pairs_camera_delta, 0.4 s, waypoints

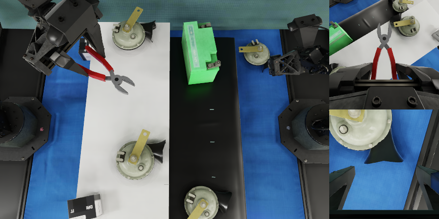R 368 -154 803, -13 -20 97, 97 -24 8, 67. L -145 -94 512, 41 53 74, -56 79 -26, 47. Camera 811, 0 -28 -96

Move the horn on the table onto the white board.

R: position x=+1 y=+0 z=+0 rotation rx=+0.0 ry=+0.1 rz=-0.2 grip=+1 | L: position x=-1 y=+0 z=-3 rotation rx=+0.2 ry=+0.6 rz=+0.0 grip=-2
